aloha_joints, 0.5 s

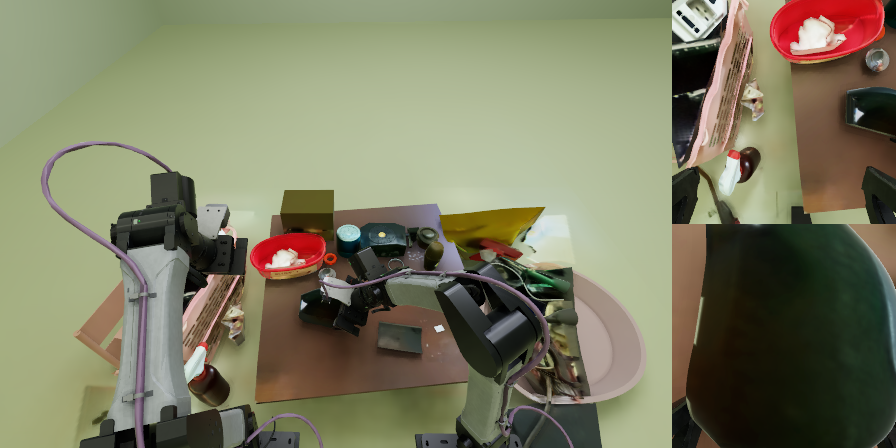R joints 32 106 57 -15 -20 -40, 309 37 42, 17 52 -84, 97 -23 6, 90. L joints 13 73 91 -80 5 12, 268 277 310, 48 2 -88, 0 -100 -2, 90. Camera -122 32 818, 70 2 -72, 1 -100 -1
[0.227, 1.276, 1.593, -1.397, 0.089, 0.211, 1.00, 0.566, 1.841, 1.002, -0.260, -0.352, -0.696, 1.00]

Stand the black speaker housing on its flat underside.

[0.227, 1.276, 1.593, -1.397, 0.089, 0.211, 1.00, 0.568, 1.848, 0.980, -0.224, -0.328, -0.672, 1.00]
